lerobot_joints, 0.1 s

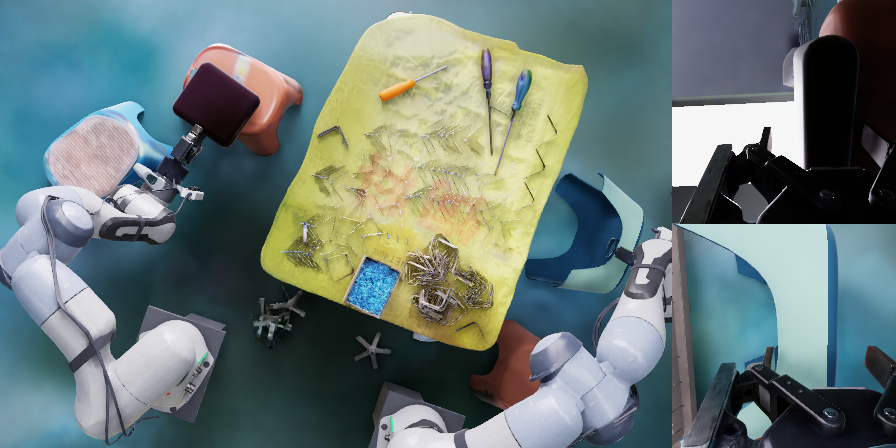R joints -31 73 -10 -69 37 138 121, 586 -723 -158, 18 17 -97, -5 -98 -18, 88. L joints 61 86 -15 -102 -108 102 103, 532 468 -177, 96 -27 -1, 0 3 -100, 88. Camera 410 51 1592, 0 0 -100, 33 -94 0
{"right_j1.pos": -31.5, "right_j2.pos": 72.9, "right_j3.pos": -10.1, "right_j4.pos": -69.0, "right_j5.pos": 36.5, "right_j6.pos": 138.5, "right_j7.pos": 121.5, "right_grip.pos": 100, "left_j1.pos": 60.6, "left_j2.pos": 85.5, "left_j3.pos": -14.8, "left_j4.pos": -101.9, "left_j5.pos": -107.8, "left_j6.pos": 102.3, "left_j7.pos": 102.8, "left_grip.pos": 100}

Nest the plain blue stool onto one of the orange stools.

{"right_j1.pos": -31.9, "right_j2.pos": 78.9, "right_j3.pos": -8.9, "right_j4.pos": -62.8, "right_j5.pos": 37.1, "right_j6.pos": 140.9, "right_j7.pos": 120.6, "right_grip.pos": 100, "left_j1.pos": 59.4, "left_j2.pos": 88.2, "left_j3.pos": -16.2, "left_j4.pos": -97.9, "left_j5.pos": -109.7, "left_j6.pos": 103.4, "left_j7.pos": 101.0, "left_grip.pos": 100}
